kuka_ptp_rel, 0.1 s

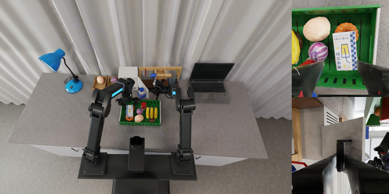R joints 3 137 80 12 -63 -42, 492 -71 136, 28 90 -33, -96 29 0, 14. L joints -22 132 95 -57 8 -18, 370 71 96, -13 -11 -99, 6 99 -12, 63. Camera -133 -39 1094, 50 0 -86, 0 -100 0

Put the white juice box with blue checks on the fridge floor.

R: GRIP(0.0)
L: PTP_REL {A1 -0.19, A2 0.13, A3 -0.05, A4 -0.07, A5 -0.40, A6 -0.72}
L: GRIP(64.0)
